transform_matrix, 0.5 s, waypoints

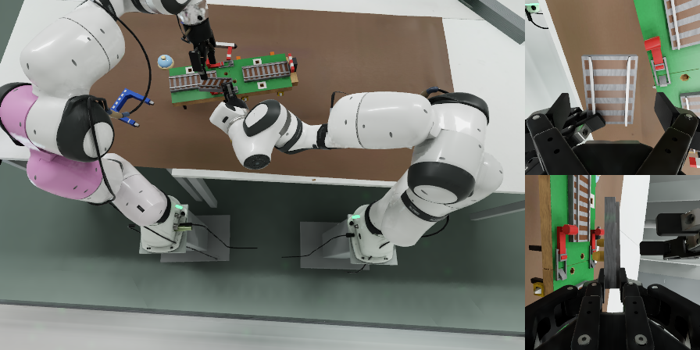R 354 158 218, 86 36 -37, 35 12 93, 18. L 397 213 240, -35 -13 -93, 93 -15 -33, 88. Camera -195 18 1042, 30 1 -95, 5 -100 1
right matrix: -0.381 0.348 0.857 0.354 0.924 0.125 0.360 0.158 0.019 0.929 -0.369 0.218; gripper: 0.018
left matrix: 0.100 0.932 -0.349 0.397 0.979 -0.154 -0.130 0.213 -0.175 -0.328 -0.928 0.240; gripper: 0.088

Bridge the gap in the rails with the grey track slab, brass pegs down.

right matrix: -0.382 0.351 0.855 0.356 0.924 0.130 0.360 0.162 0.015 0.927 -0.374 0.215; gripper: 0.000
left matrix: 0.100 0.932 -0.349 0.398 0.980 -0.154 -0.129 0.212 -0.174 -0.328 -0.928 0.240
